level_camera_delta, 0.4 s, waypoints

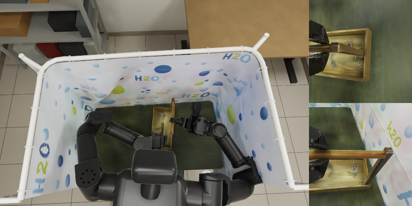R 124 1235 301, -51 80 32, 83 56 -7, 17. L 62 1332 212, 18 95 27, -98 16 8, 16. Camera 1506, 1 95 32, 100 -1 0

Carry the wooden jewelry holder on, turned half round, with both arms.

R532500483499551500484 L499500520500552501484
